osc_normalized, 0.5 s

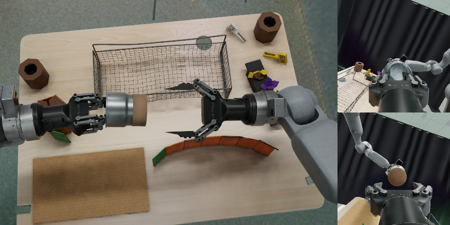R 391 19 252, 4 99 14, 95 -8 29, 90. L 398 103 274, 6 -100 -7, -93 -8 37, 37. Camera 100 46 1077, 33 -4 -94, -11 -99 0

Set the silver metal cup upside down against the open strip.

[0.002, -0.001, 0.001, 0.000, 0.000, 0.000, -0.77, -0.003, 0.003, -0.003, 0.002, -0.003, -0.008, -0.10]
